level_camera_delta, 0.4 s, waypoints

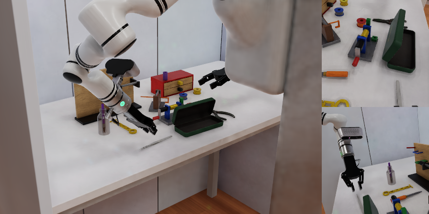R 160 465 1317, -82 33 -46, -44 14 89, 66. L -32 524 1081, 49 74 46, 75 -8 -66, 20. Camera 578, 0 39 92, 100 0 0

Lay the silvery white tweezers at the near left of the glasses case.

R500500500500500500500 L490504491496508511499
